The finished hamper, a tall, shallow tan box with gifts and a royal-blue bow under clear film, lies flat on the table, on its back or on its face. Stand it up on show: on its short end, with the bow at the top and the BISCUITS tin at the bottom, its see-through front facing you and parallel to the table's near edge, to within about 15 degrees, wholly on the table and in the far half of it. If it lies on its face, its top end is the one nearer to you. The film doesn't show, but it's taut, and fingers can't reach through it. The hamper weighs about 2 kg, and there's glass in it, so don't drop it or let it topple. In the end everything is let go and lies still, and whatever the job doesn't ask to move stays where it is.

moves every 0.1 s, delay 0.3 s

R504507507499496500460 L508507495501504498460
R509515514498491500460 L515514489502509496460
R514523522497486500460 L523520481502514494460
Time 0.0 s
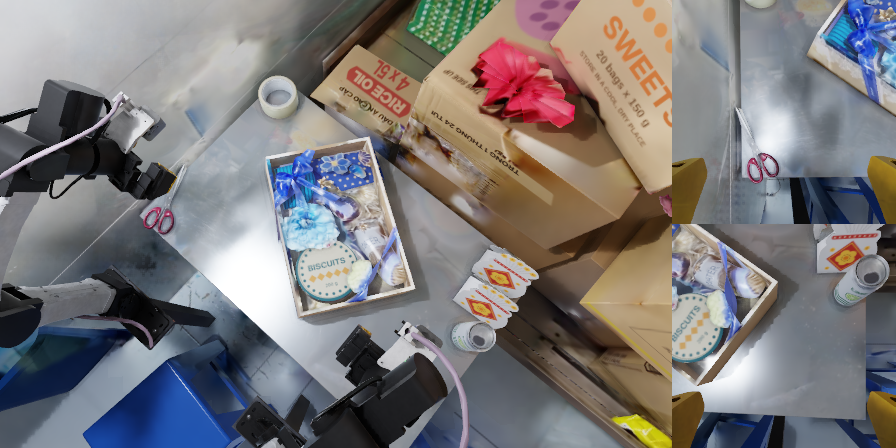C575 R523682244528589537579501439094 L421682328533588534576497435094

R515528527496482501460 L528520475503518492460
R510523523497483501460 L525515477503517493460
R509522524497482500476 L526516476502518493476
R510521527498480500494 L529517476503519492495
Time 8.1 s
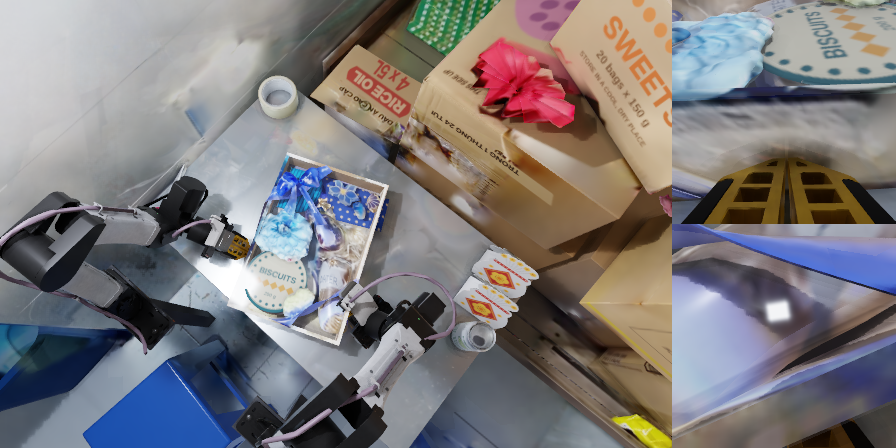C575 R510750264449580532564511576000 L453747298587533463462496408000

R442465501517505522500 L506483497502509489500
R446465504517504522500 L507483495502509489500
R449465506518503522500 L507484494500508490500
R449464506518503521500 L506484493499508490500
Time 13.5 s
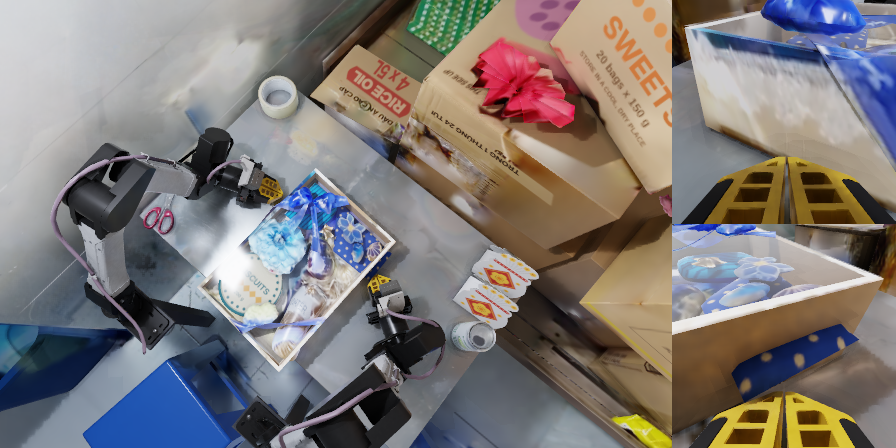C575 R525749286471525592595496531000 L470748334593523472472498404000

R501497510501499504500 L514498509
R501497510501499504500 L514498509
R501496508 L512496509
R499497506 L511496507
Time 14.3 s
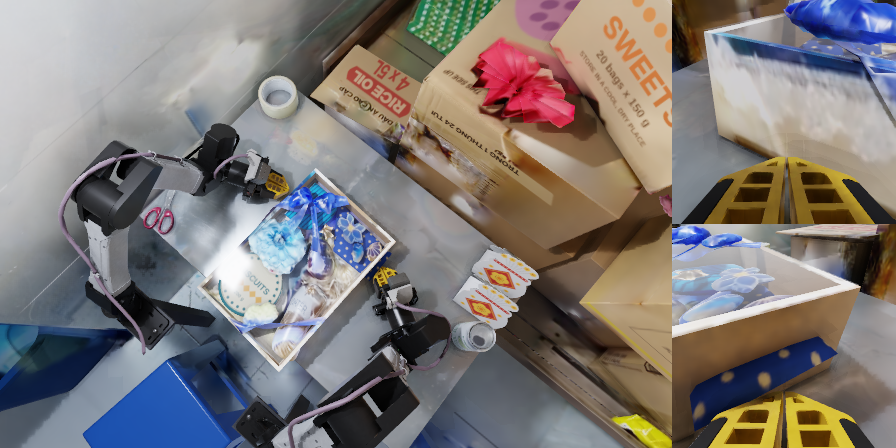C575 R528749290468521593595499532000 L474748337593522472473496404000

R498498503 L507497504
R499498501 L503499503
L502500502
hold
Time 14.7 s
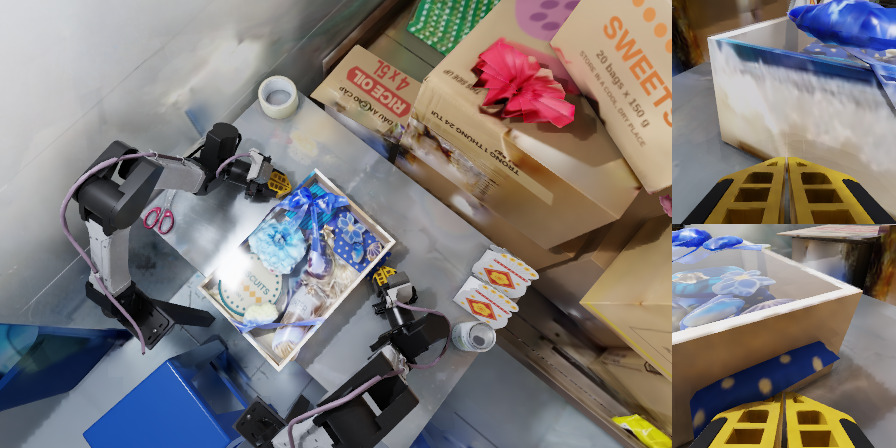C575 R528749290468521592594500533000 L475748338594522473473497404000

hold
hold
hold
R496499503 L504499495500501499500
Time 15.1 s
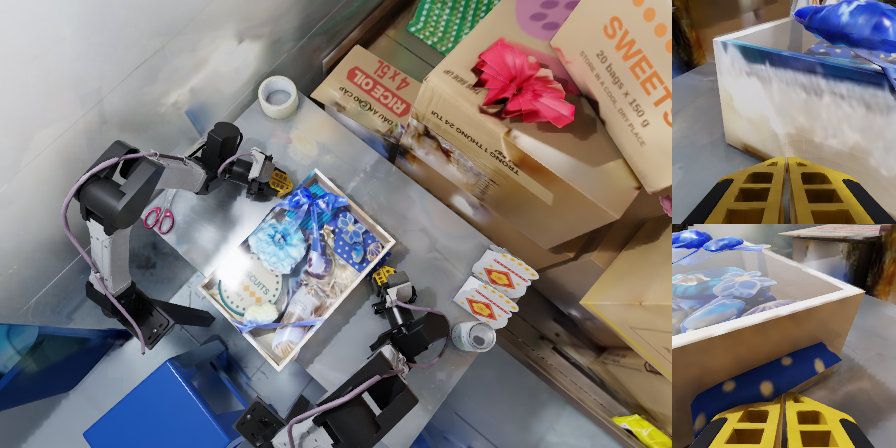C575 R527749291468520592594501533000 L476748338594523473473497404000

R492499506501499499500 L508499490
R485500506500497501500 L509500484498503499500
R482502505499496503500 L506503479495505501500
R478502504499494503500 L504504475494506501500
R471502505500491504500 L506504468494509500500
R461500506500488504500 L508502458493513499500
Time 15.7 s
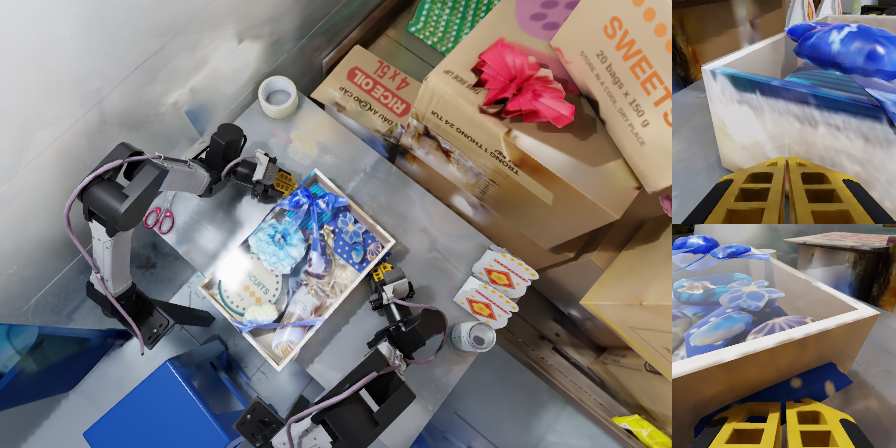C575 R526747293466519592594498535000 L479746337594520472471501404000

R451499507501484505500 L511501448492517498500
R451490507504482503500 L510494447493518497500
R452480507507480501500 L510489447495520495500
R451473506510478498500 L509483446497521493500
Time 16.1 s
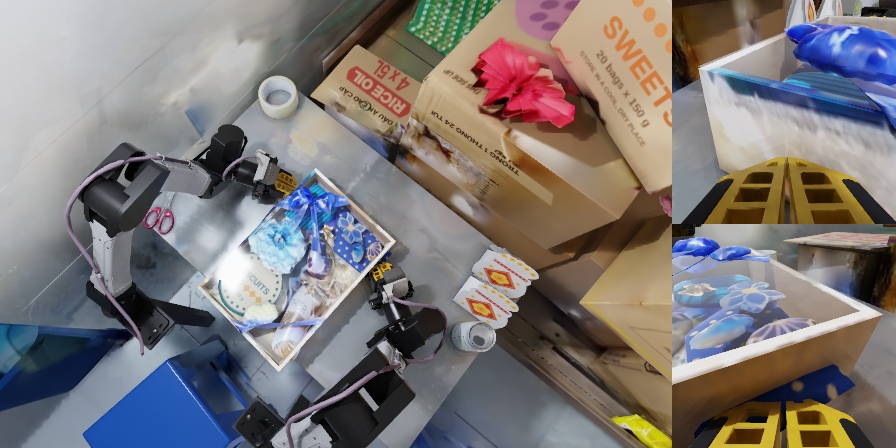C575 R525747293466519592594499535000 L480746337594520472472500404000

R450465505514477496500 L508476445499522491500
R448458503516476494500 L507469443501522490500
R445454501516474494500 L506463441502522489500
R442450498516473493500 L504454438504523487500
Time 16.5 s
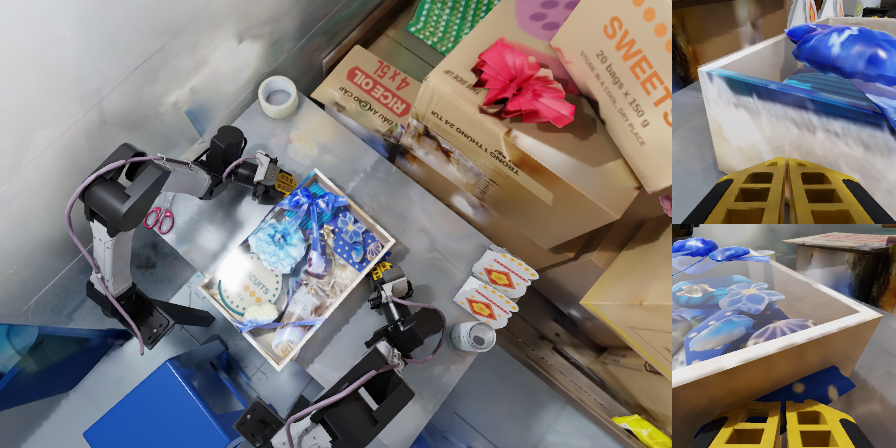C575 R525747293467518593594497534000 L480746337594520473472501404000

R442453498514473494500 L505458438502524489500
R440449496513473493500 L504455437503525489500
R442455497512473494500 L504462438502525490500
R440450495513473492500 L503457436503526489500
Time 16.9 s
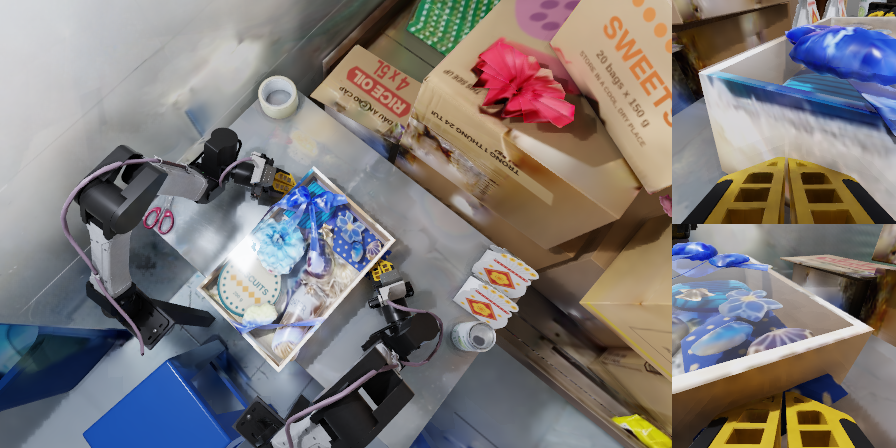C575 R525742293469512594594488532000 L479742336596517477475508404000

R441456496511473493500 L504463437502526490500
R439450494511472491500 L502457435504526489500
R440456495511472492500 L503463436502526491500
R438450493512472489500 L501458434504527490500
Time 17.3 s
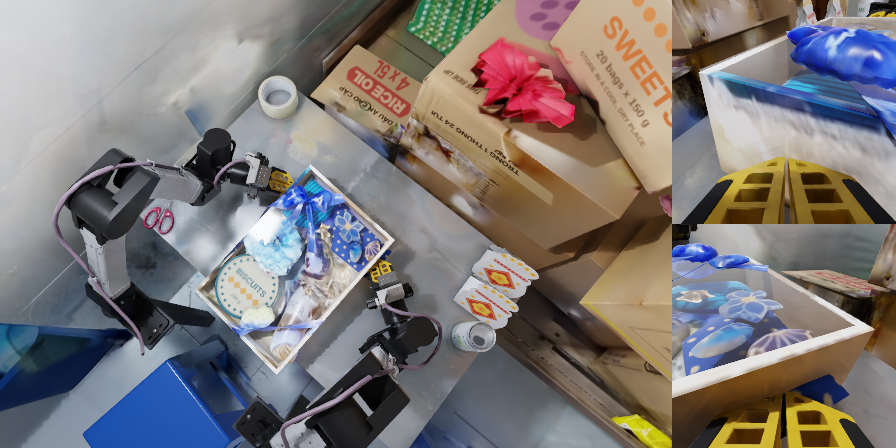C575 R524737293470509595593483532000 L478737335596514478476514404000

R439457494511472490500 L502464436503527491500
R437451492512472489500 L500459433505528490500
R438458494512472490500 L502465435503527492500
R435453491513472488500 L499461433505528492500
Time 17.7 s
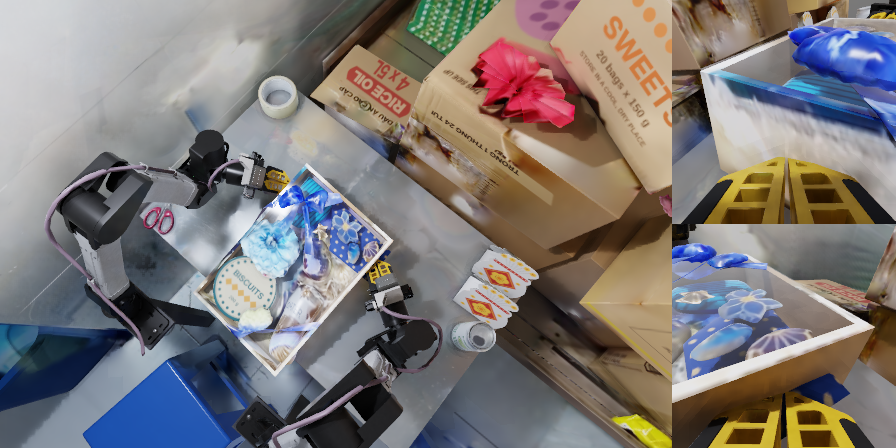C575 R523732291470508595593481532000 L477731334597511479477519404000

R437459492511472490500 L501467434504528493500
R434454490511471489500 L499462432506529491500
R436460492510471490500 L500469434505528493500
R436454492511471488500 L500463434506527493500
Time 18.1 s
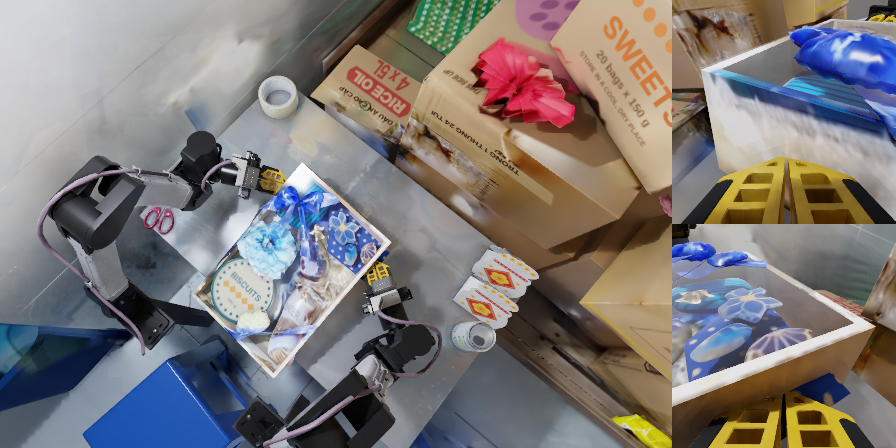C575 R522727290470506595592475531000 L476726333597507479478523405000

R438459493510472489500 L502468436506527494500
R438453493512472487500 L502463437508527492500
R440459494511473488500 L503468438507526493500
R442454496512473486500 L504463441508524493500
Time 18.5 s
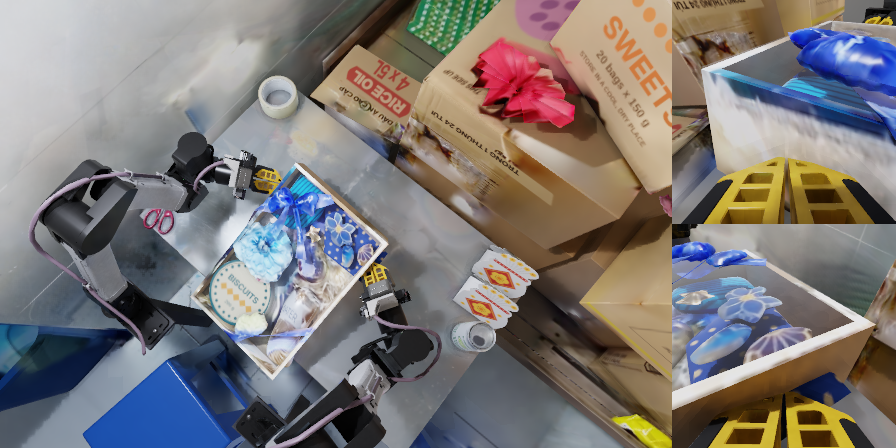C575 R520722288469505595591472531000 L474721331597504478478527406000

R444448497512474486500 L506458444509523493500
R444452498512475486500 L506461445509523494500
R444445499512474486500 L506455446510523493500
R445452499510474487500 L507462447510523494500
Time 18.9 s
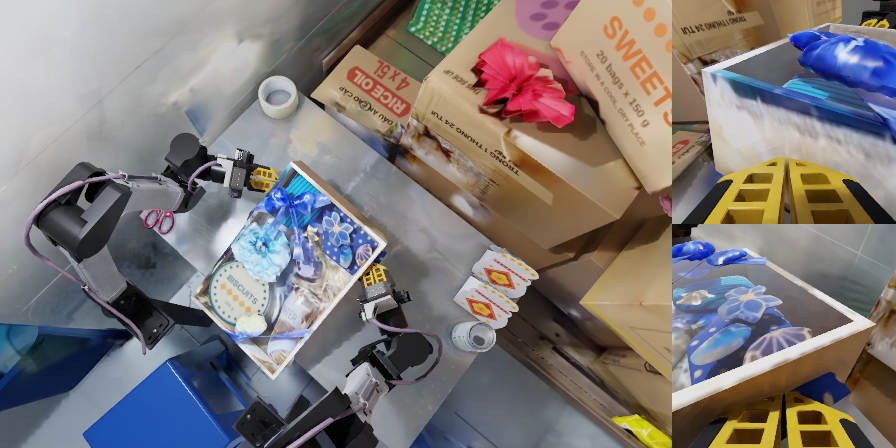C575 R520717288469503595589467531000 L474716330597500477478531408000

R445443500512474486500 L507454448511522493500
R446446501512474485500 L508456449511521493500
R447450502512475486500 L509459450511521494500
R447442503512474485500 L509453452512520493500
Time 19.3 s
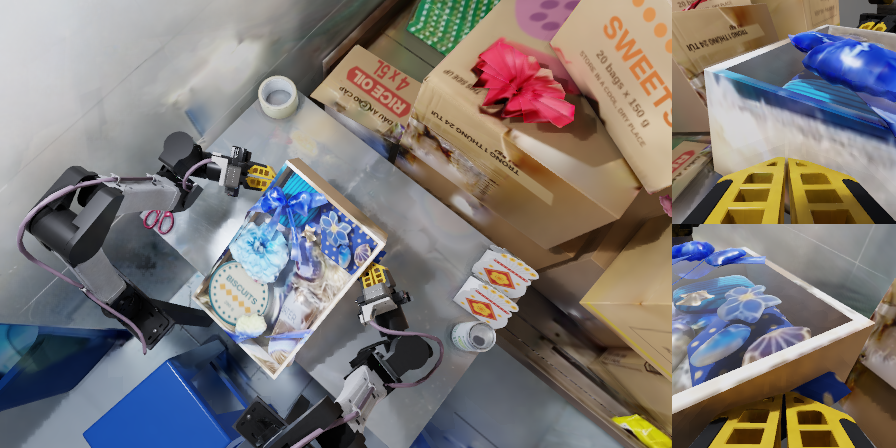C575 R519712287468502595588465531000 L473711329597499476477533408000

R447447503511474486500 L510457452512520494500
R447450502511475486500 L510460452511520494500
R445444503512474485500 L509452452513520493500
R445449503510475486500 L509457452512520494500
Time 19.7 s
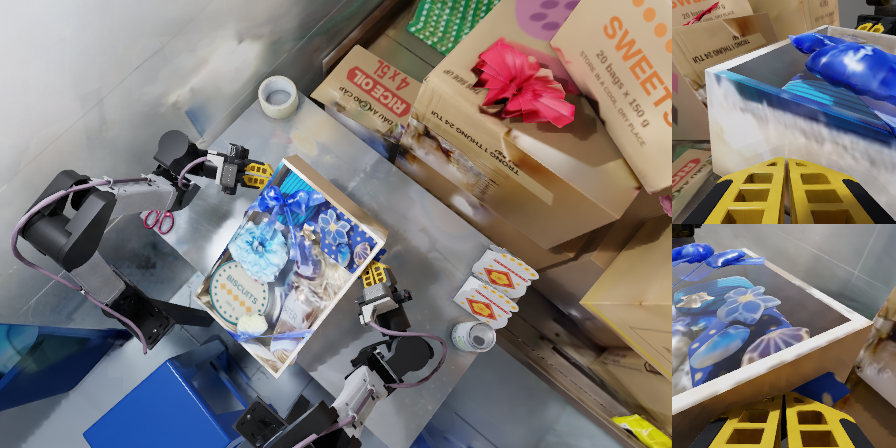C575 R519708288466500594587462531000 L472707329597497476478535409000

R445453502509475487500 L509461451511521494500
R447447505511477486500 L510456455512519493500
R450440510513478485500 L511448460512516492500
R450444509512479486500 L511452459512516493500
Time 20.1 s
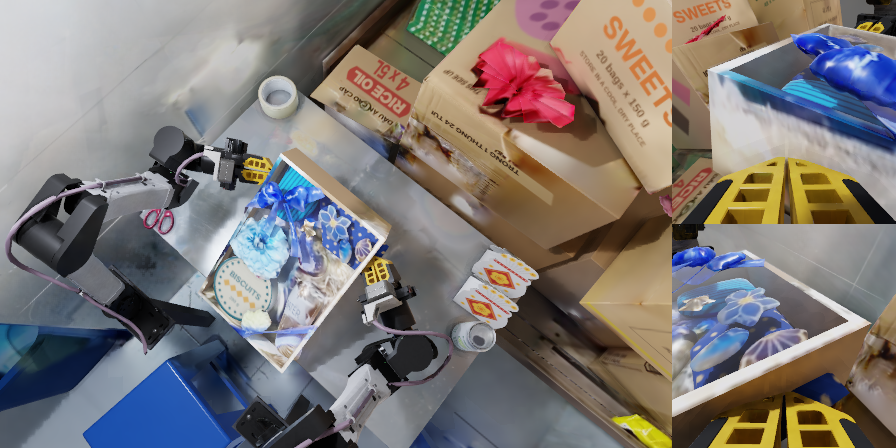C575 R520702288464498593585458531000 L473702330597496476480539410000

R451440511512479486500 L510447460512514492500
R452438511512480487500 L510444460512513492500
R452444510511481487500 L510450459512514493500
R449445504509480488500 L505446452512514493500
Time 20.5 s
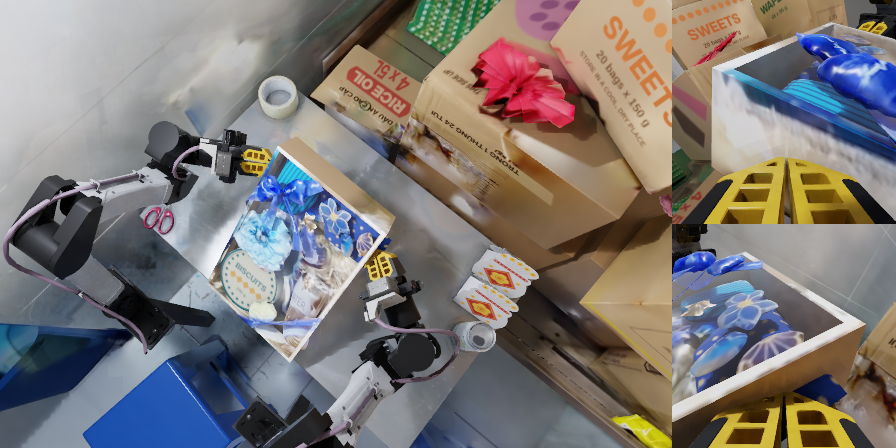C575 R520695290463494593583454530000 L474695332597492478483543411000

R446447499507479489500 L500445445512514495500
R446451498507480489500 L501451445511515496500
R440453487506482488500 L493452437513515495500
R442459487506484489500 L496461438513517495500
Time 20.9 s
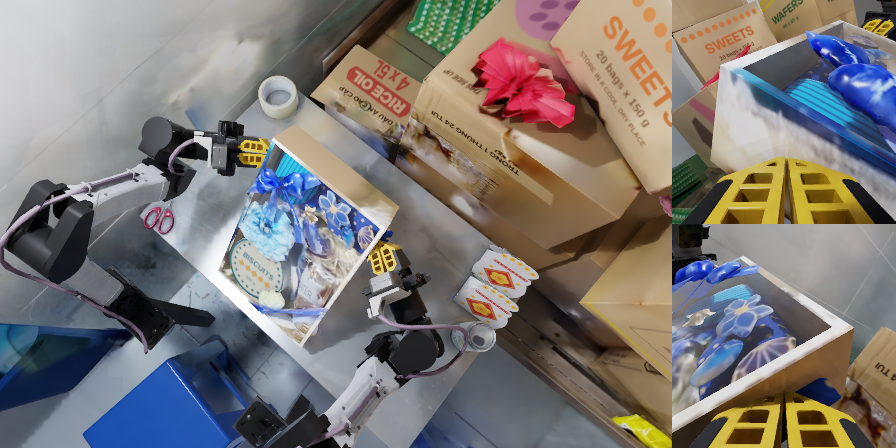C575 R521687292460491591581450530000 L474687333598489481488545411000

R437460479507486488500 L489463431513517496500
R436472471504489490500 L483475427510516498500
R441479476503489492500 L487481431509517499500
R443485473503490491500 L484488431508517501500
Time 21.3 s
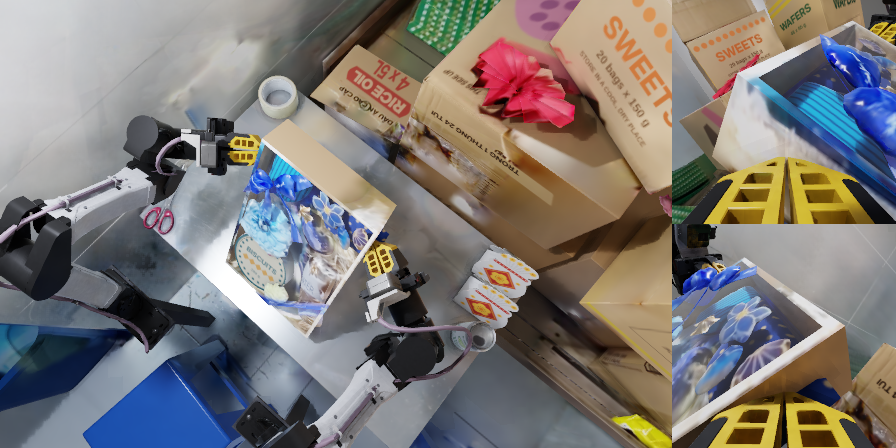C575 R518680290457491590579449533000 L471679331598488484492546412000

R446494472502492494500 L482496432505516503500
R445499465500494495500 L475501428504515503500
R446504466499493496500 L476506429504517504500
R449509468498492497500 L478511431503518505500
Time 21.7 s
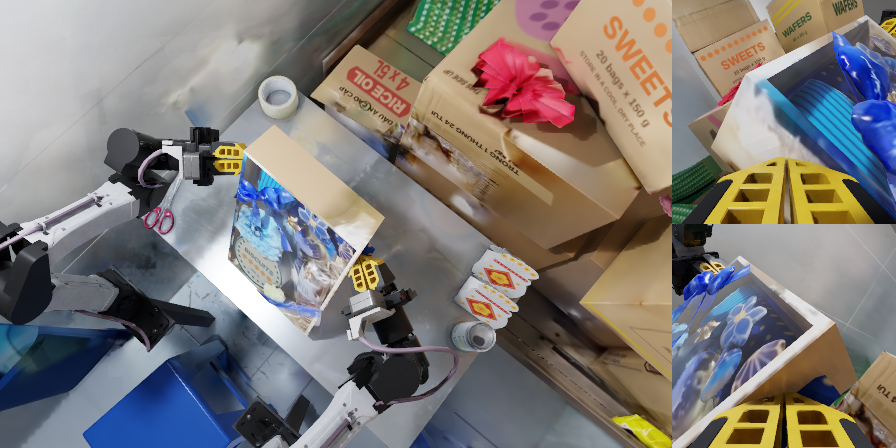C575 R511677283460491591581449530000 L465676325598487488495546411000

R452511470498492497500 L480513433502519505500
R454513470497491497500 L481515435502519505500
R456514471497491497500 L482516436502520506500
R458514473497490497500 L483517438501520506500
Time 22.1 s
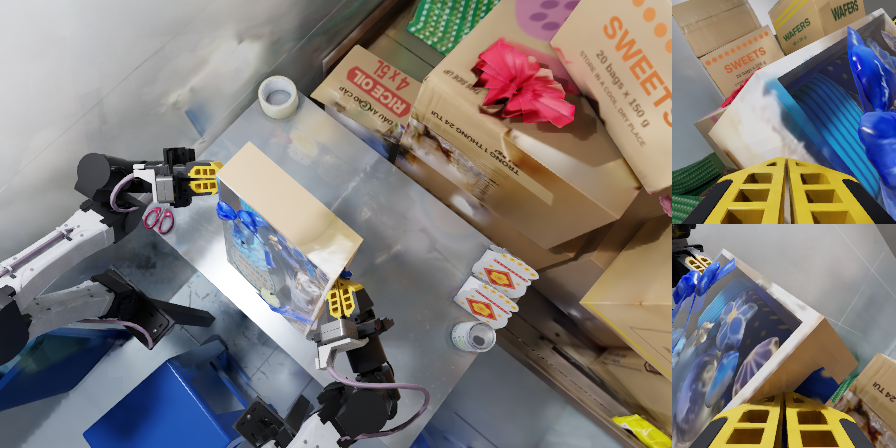C575 R503675273467490594583449524000 L457674315599486492500546411000

R465514481497489497500 L489517445502521506500
R468514483496489498500 L490517447502522507500
R470514484496489498500 L491517447501522507500
R469514483497489498500 L489517446502522506500
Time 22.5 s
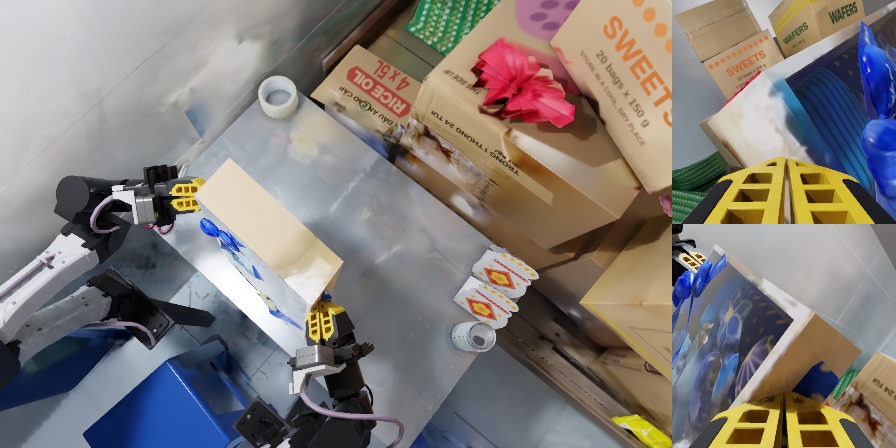C575 R496675265471490595583448520000 L451674308599485495503547412000

R473514487497489498500 L492517449502522506500
R476514488496490499500 L494516450502523507500
R477514488496490500500 L494516451502523507500
R477514488496490499500 L493516450503523506500
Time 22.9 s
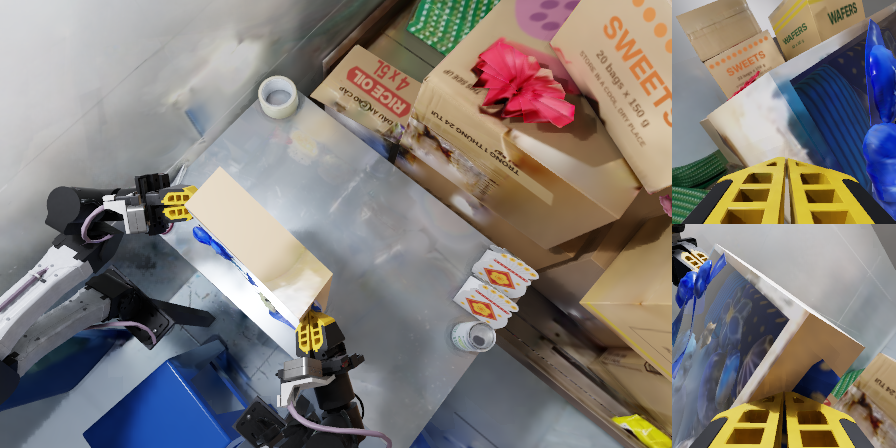C575 R492675261471490595583447520000 L448674305599485496504547412000

R477514489496490500500 L492516450503522506500
R478514489496491500500 L492516450503522506500
R480513491496491501500 L494515452503523506500
R482513493496491501500 L496514454503523506500
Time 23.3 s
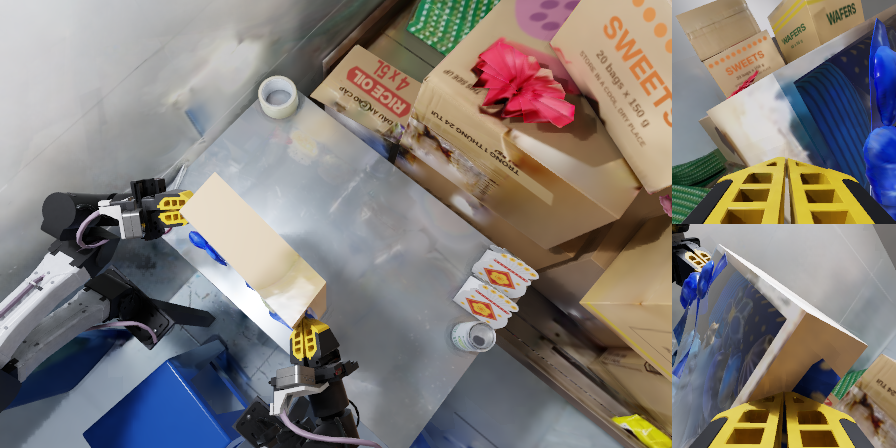C575 R490676259471491595582446520000 L446675303599485497504546411000

R484513495496491501500 L497515455503523507500
R484513495496491500500 L497515455504523507500
R484513495496491500500 L497514456504523506500
R484513495496491500500 L498514456504523506500
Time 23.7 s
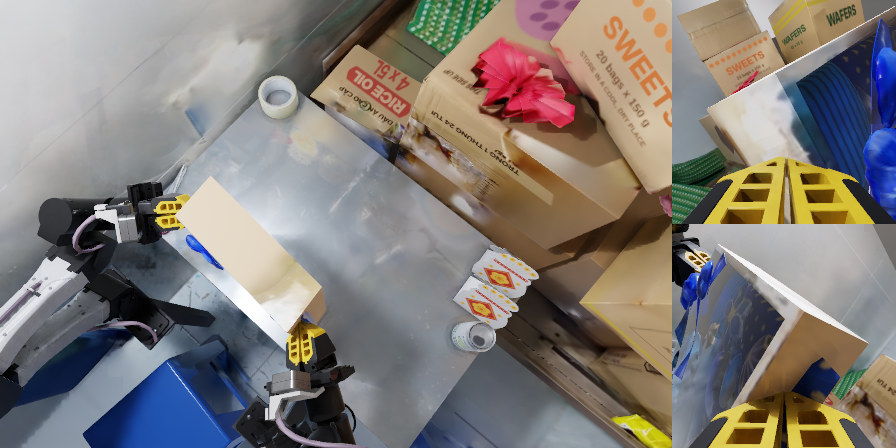C575 R489676257471491595582446520000 L445675302599485497504545411000

R484513496496491500500 L498515456504523506500
R484513496496490500500 L498515457504523506500
R484513496496490500500 L498515457504523507500
R483512495496490500500 L498515457504523507500
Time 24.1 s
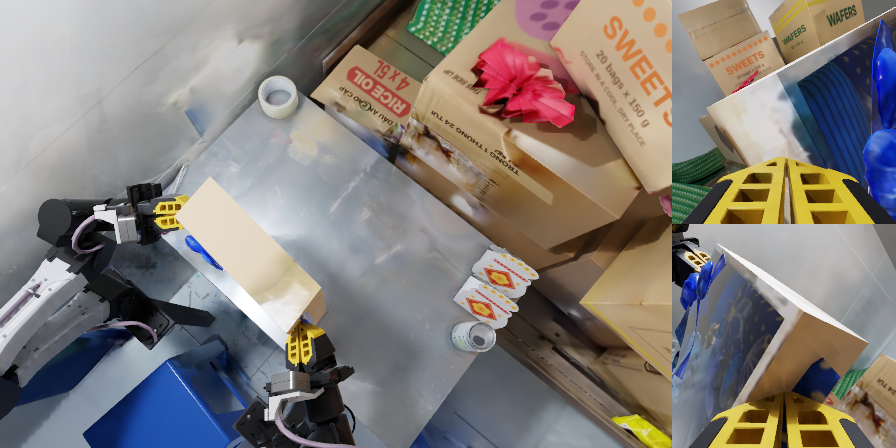C575 R489676257471491595582447520000 L445675302599485497504545411000

R483511495497490499500 L498514457505523507500
R486511496497492500500 L498513460504522506500
R489510496497494501500 L498513464504520506500
R492508496498496501500 L498511470504519506500
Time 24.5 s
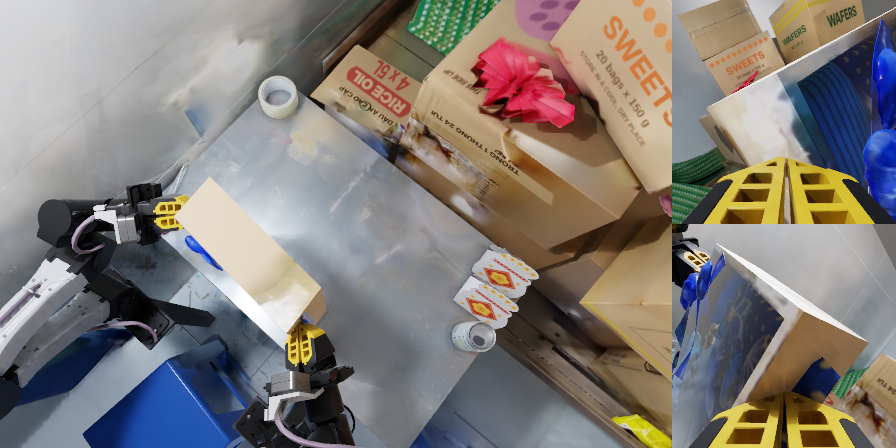C575 R489676257471491595582447520000 L445675302599484497505544411000

R494507495498498501500 L497509476504518505500
R497506495499500502500 L496506481504516505500
R500505496499502502500 L495505487503513504500
R503504496500503503500 L495503493502510504500
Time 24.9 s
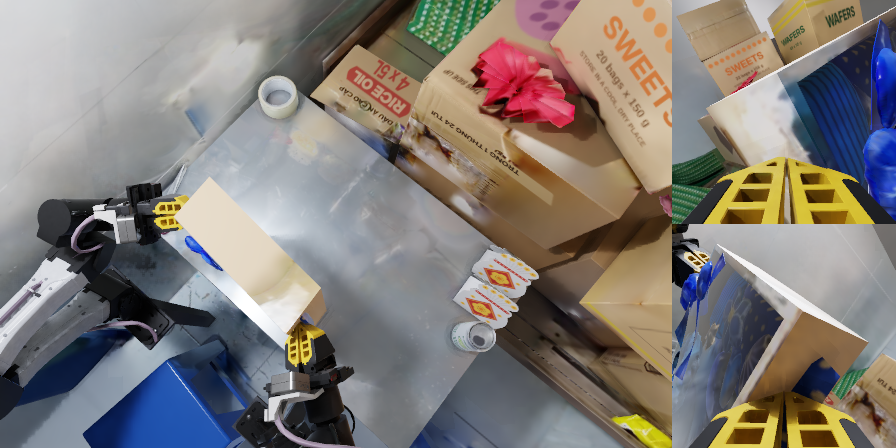C575 R489676257471491595582447520000 L445675302599485495503546411000

R506503496500505503500 L495501498501508503500
R511507498500506503500 L496504505499504503500
R516513499499507504500 L497508512498501504500
R521527502494508506500 L499519517496497506500
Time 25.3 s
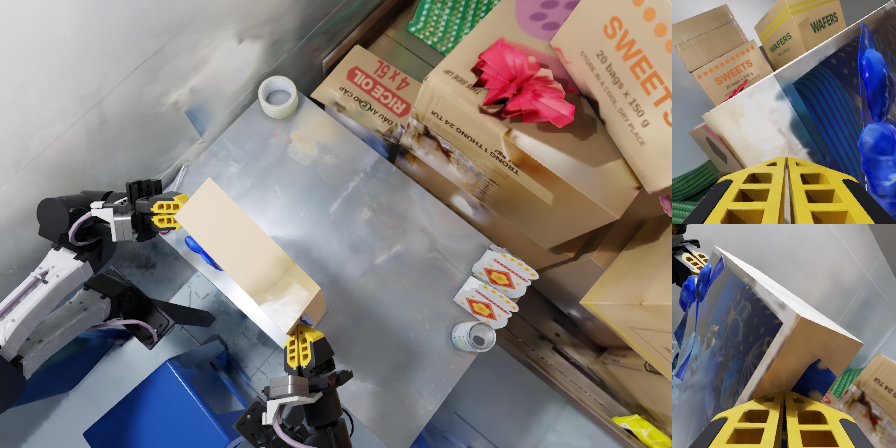C575 R488675256473490596583446518000 L444674301598485487496550413000

R527540505490510509500 L500527521495494507500
R524537505491509505500 L499524517499494505500
R522538504490508501500 L498526514502493506500
R521543504487508501500 L499534514499493509500
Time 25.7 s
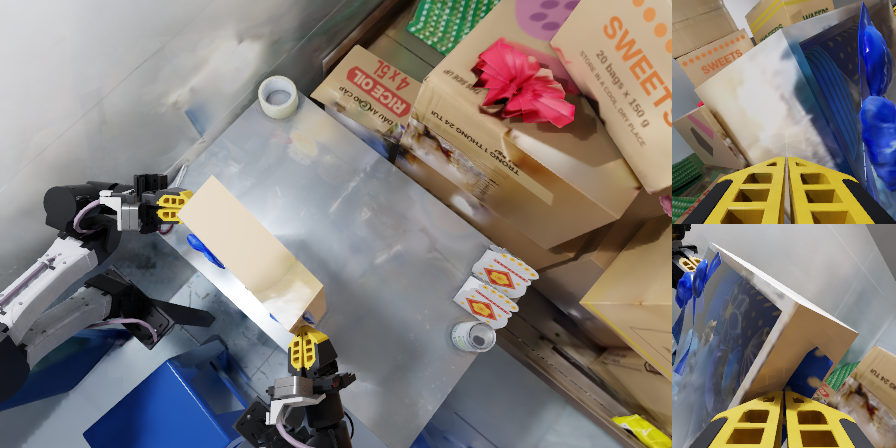C575 R491678256477492597586451517000 L445680305598491485490542410000

R519533503490507497500 L498527511503493507500
R517527502491505492500 L497525510507494508500
R515528501488503493500 L497531510504495511500
R514521501491503493500 L497520509507496508500
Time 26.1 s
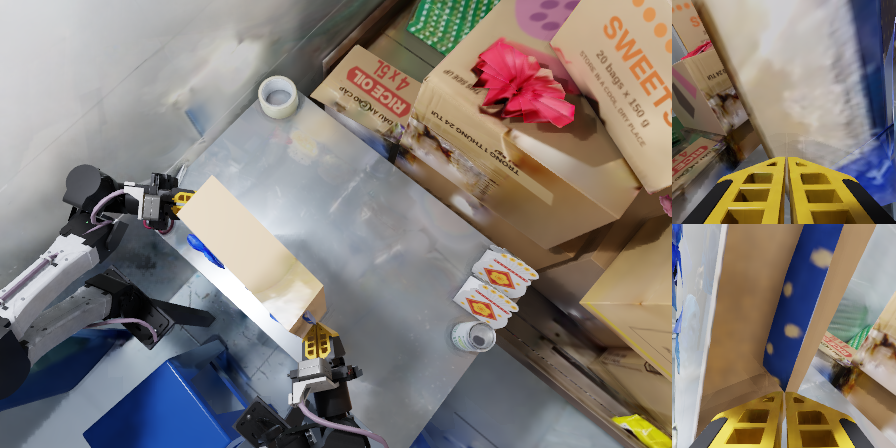C575 R495692257480505598592467521000 L445691309599500488489528405000

R513523500492500491500 L497521509509499508500
R511528499489498493500 L497526507505501511500
R509537499487495496540 L496536506503503514540
R508539498488492495540 L495536505505505513540
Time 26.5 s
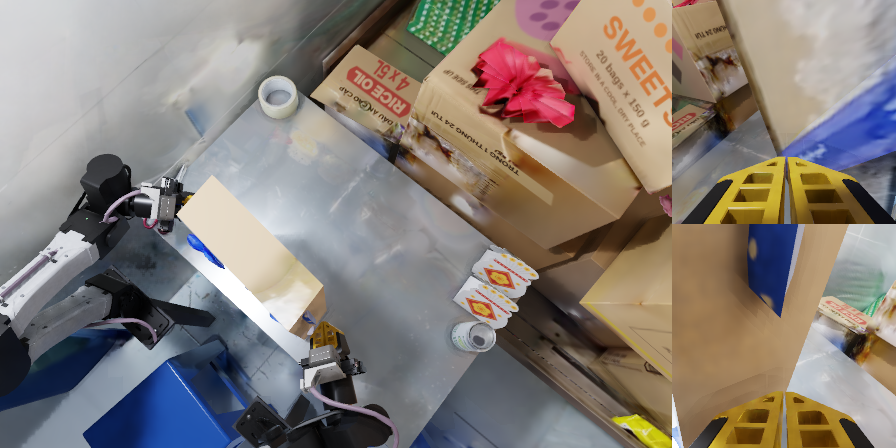C575 R497702257479518596593474525000 L445702310599512490488520403000

R506539497490490495540 L494536503507508511540
R504539496491488495540 L492537501506510510540
R505524496496491492537 L494524502508508505536
R503525495499490492517 L493524502508508503517
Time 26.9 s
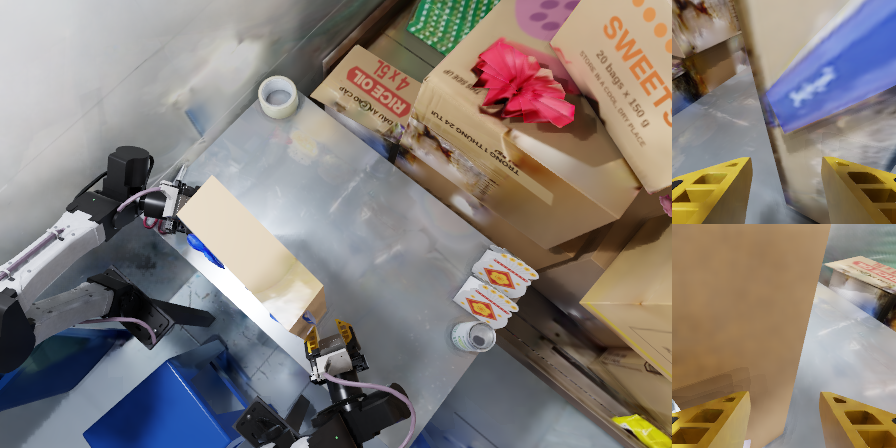C575 R497715257470532590593491535044 L444715310595528483481505402044

R500530493499490496500 L491527499504508503500
R500531493498491499500 L491528498502507503500
R499529492500493497500 L491527497503506501500
R499525493502495496500 L491522497504504499500
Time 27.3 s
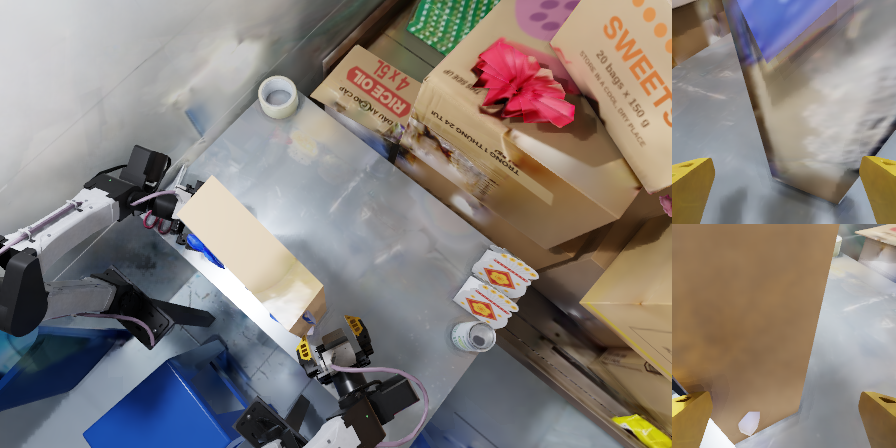C575 R497726256459539582589497546085 L443726309589537474472500404085

R498524492501497497500 L491521496503502499500
R495524491 L491519495501501499500
R494519491500499500500 L492515493
R493517492 L492514493
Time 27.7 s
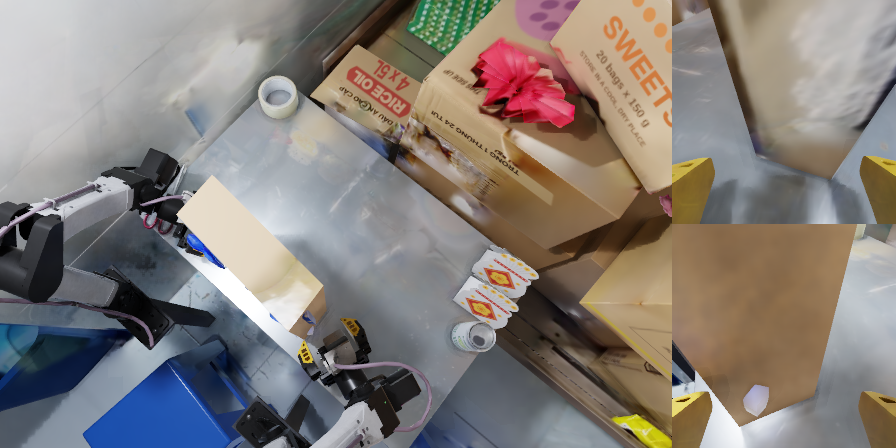C575 R496735254452540578585500552085 L440736308586540467466497406085

R494515492 L493512493
R494515492 L493512493
R494514492 L493512492
R494514493 L493511492
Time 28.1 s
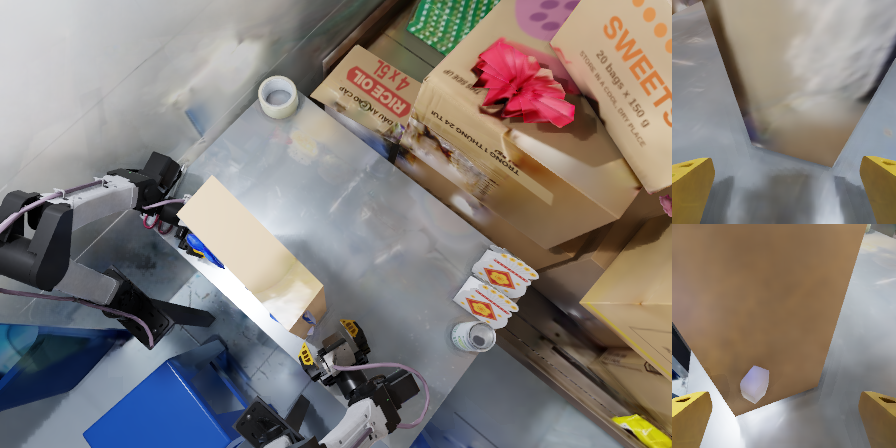C575 R496740253451540578584498554085 L439740308585540467464498407085

R494513492499502502500 L493510492
R493513492499502502500 L493510492498498499500
R493510493498502502500 L494507493
R494507494498502503500 L494505493
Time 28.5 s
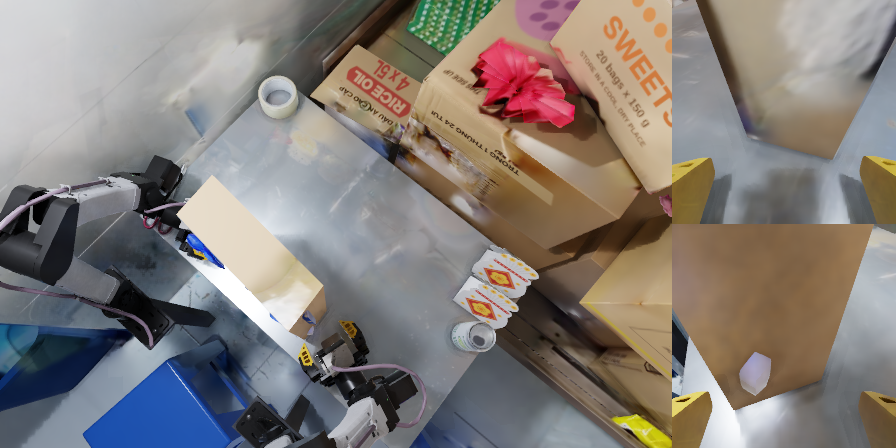C575 R495743253451540578584497554085 L439744307585540467464498407085

R494505494498501503500 L495502494
R495505494498501503500 L495502494
R495505494498501503500 L495502494
R495505494498501503500 L495502494
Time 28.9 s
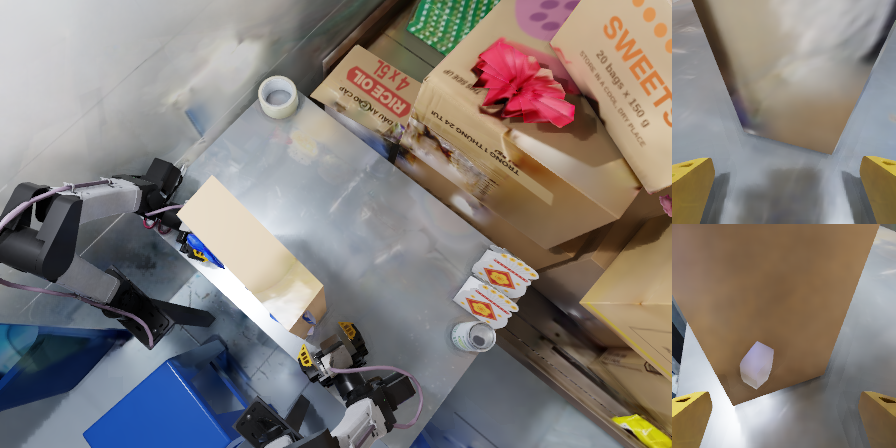C575 R495745252452540578584496554085 L439745307585540467465498407085

R496504495 L497500496
R497503497 L498499498
R498501498 L499498499
R498500499 L500498499
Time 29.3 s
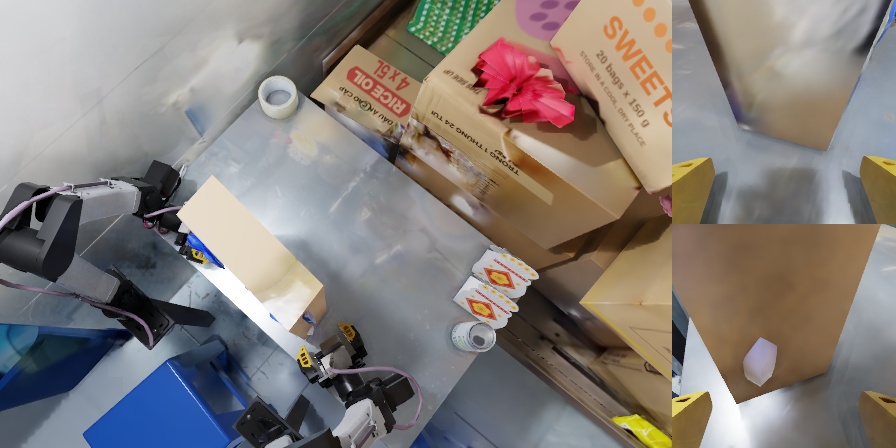C575 R495746252452540578585498553085 L438746306586540467466497406085

L501498499
L501498499
hold
hold
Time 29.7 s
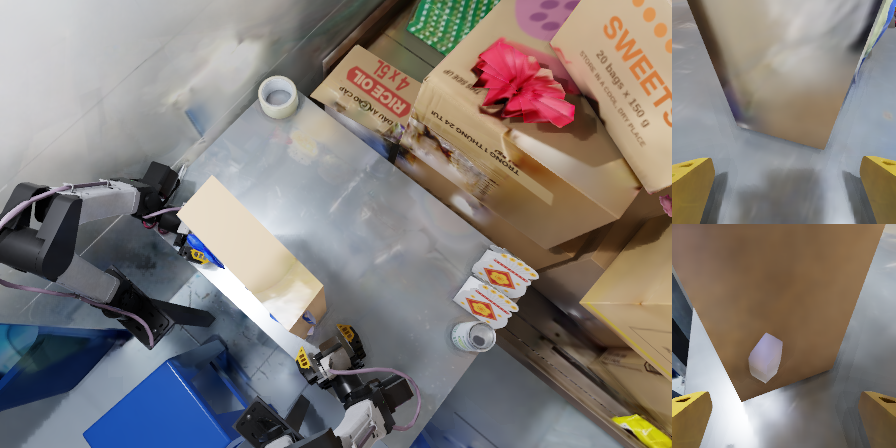C575 R494746251452540578585499553085 L437746306586539468466497406085

hold
R497500504500501500500 L506499497
R494500507 L511499494501501501500
R492498511500502500500 L516498490
R489495513500503502500 L518499487496502502500
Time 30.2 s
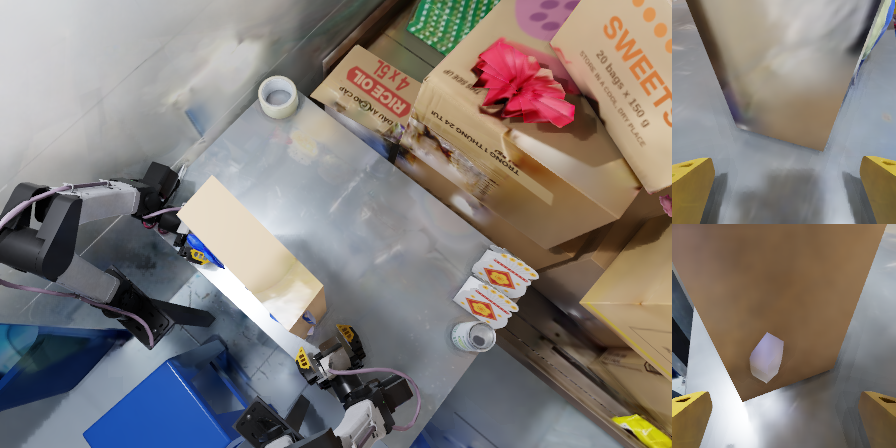C575 R494747251452540578585499553085 L437746306586539468466498406085

R487494513499503505500 L517500486494501503500
R486495513497504508500 L517501487494501503500
R492495512497504507500 L515500493495500503500
R498495511497504506500 L512500498496499504500
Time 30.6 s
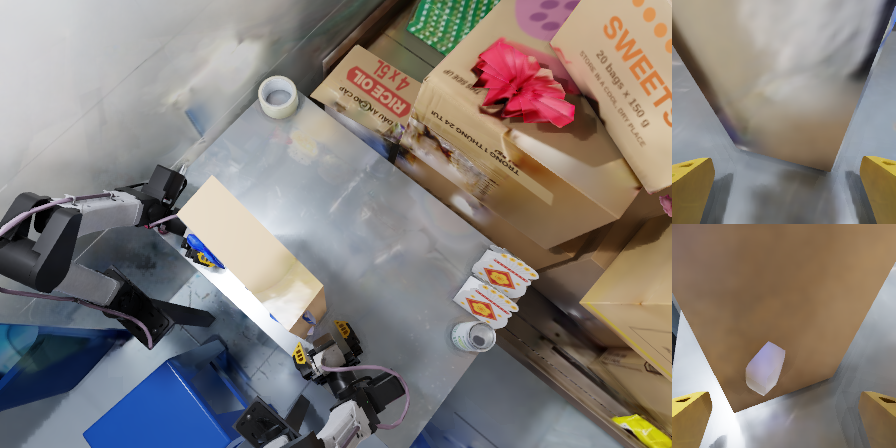C575 R492748254456541580585492552085 L442746304586538468464503407085

R505495510497503504500 L509501504498498504500
R508495510499502501500 L509500508500498503500
R513495513 L511500513
R517495518502502499500 L515500517
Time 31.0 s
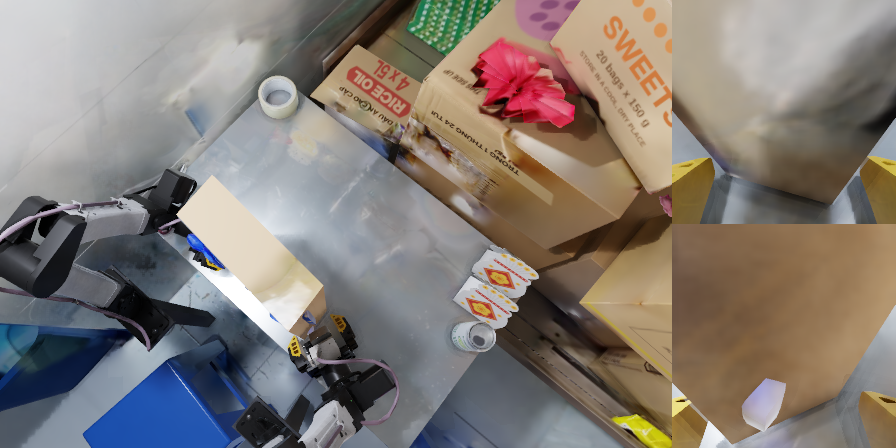C575 R490747257457540581587496549085 L447745302586538466463501407085

R521495522502502499500 L518500522501499501500
R525493525503503498500 L521499527503498500500
R527492526503503499500 L522498529504497500500
R528492527503504499500 L522499529503497501500
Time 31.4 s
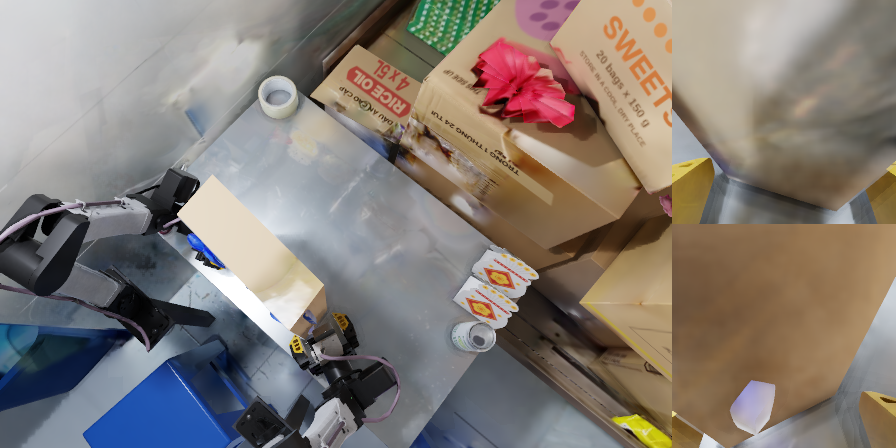C575 R491748259457540581588498547085 L448746303586538465463498407085

R528492527503503499500 L522499530502497501500
R528492527502503499500 L522500530502496501500
R528492528502503499500 L521500530503496501500
R528492528503503498500 L521500530503495502500
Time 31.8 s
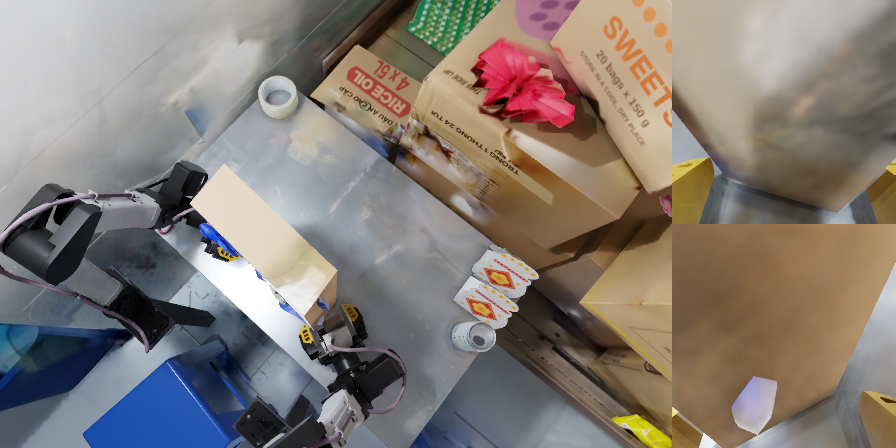C575 R497748264459538583589498545085 L453746307587536466464499407086

R529492528503503498500 L521500530503495502500
R528493528503503498500 L521500530503495502500
R528493528503503498500 L521501531503494502500
R528493528502503498500 L521501531503494501500
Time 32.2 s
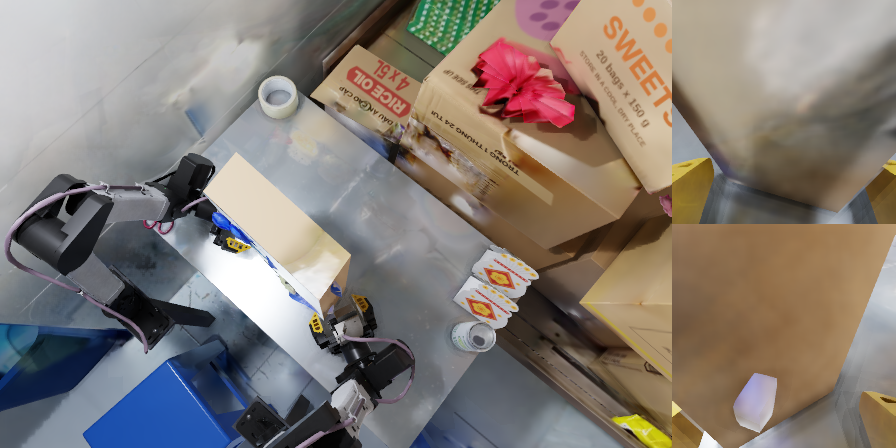C575 R502748269460536585590499543085 L458745313588534467465498406086

R528493528502503498500 L521501531503494502500
R528493528503503498500 L521501531503494502500
R528493528503503498500 L522501532504494502500
R528493528502503498500 L522501532504493502500
